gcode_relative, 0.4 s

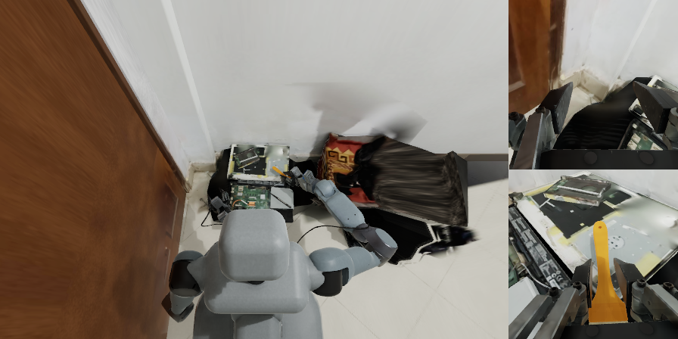R 580 -145 265, 57 61 -55, 74 -67 1, 25. L 435 218 363, 83 46 -31, 54 -80 27, 65. Camera -111 -15 1631, 47 2 -88, 0 -100 -2

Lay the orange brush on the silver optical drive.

T1 G91 G1 X-47.2 Y-3.2 Z0.0 A0.1 B-0.4 C1.6 S0.0
T2 G91 G1 X0.0 Y0.0 Z0.0 A0.0 B0.0 C0.0 S64.3
